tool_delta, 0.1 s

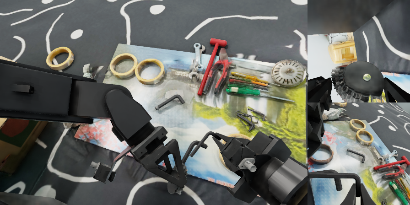R 64 368 115, -52 44 73, 66 -33 67, 5. L -25 398 61, 55 50 -67, -37 86 34, 65. Camera 554, -13 87 47, 99 15 0

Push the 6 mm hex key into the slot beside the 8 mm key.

R498490501501499500495 L500500500500500500459
